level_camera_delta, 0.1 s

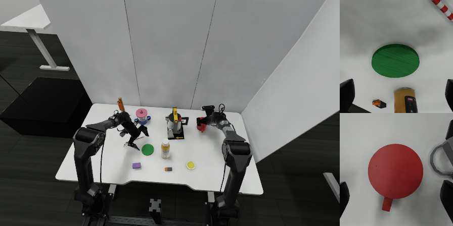R 267 830 611, -8 86 50, 99 0 16, 100. L -146 864 467, 44 88 -19, 46 -3 89, 100. Camera 938, 3 77 63, 100 -3 0

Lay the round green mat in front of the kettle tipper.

R500500500500500500501 L510515491495498499501
